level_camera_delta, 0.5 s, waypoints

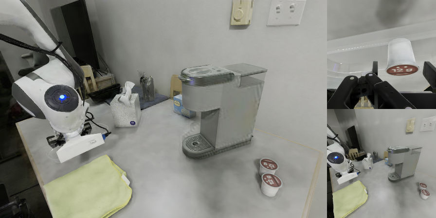R -389 401 539, -41 75 52, -78 0 -62, 70. Camera 446, -3 46 89, 100 6 0

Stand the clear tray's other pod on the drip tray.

R500500500500500500456
